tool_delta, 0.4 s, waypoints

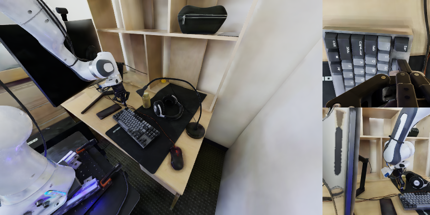R -268 478 591, 18 97 -19, 67 2 74, 0. Camera 554, 0 65 76, 100 0 0

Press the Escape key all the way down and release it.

R511509501498502500500
